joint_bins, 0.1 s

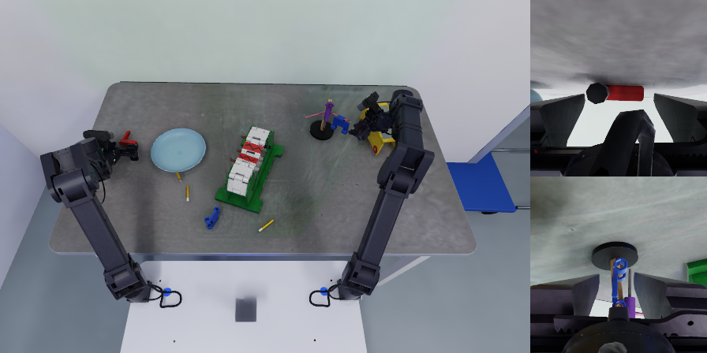R joints -20 139 129 -63 -35 -61, 535 -381 107, 39 52 -76, -74 67 8, 37. L joints 26 129 68 29 31 15, 524 464 23, 87 -13 -48, 13 99 -3, 82. Camera -166 -34 928, 52 -2 -85, -1 -100 2

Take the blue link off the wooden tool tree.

130 130 127 132 128 130 117 128 128 128 128 128 128 241
